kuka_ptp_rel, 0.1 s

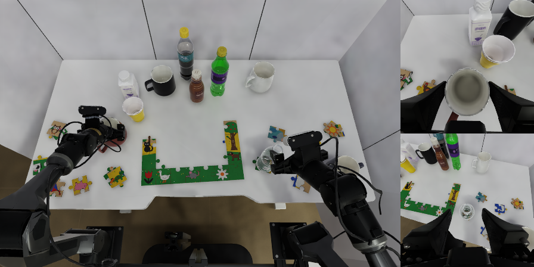R joints 17 45 -42 -3 49 4, 220 -247 210, 65 18 -74, 27 -96 0, 64. L joints -2 83 -42 4 16 -4, 354 295 78, 58 -2 -82, -4 -100 0, 86. Camera 0 -8 850, 39 -1 -92, -1 -100 0

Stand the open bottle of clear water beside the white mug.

R: PTP_REL {A1 0.75, A2 0.60, A3 0.54, A4 -1.05, A5 -0.48, A6 1.07}
R: GRIP(58.5)
L: GRIP(75.1)
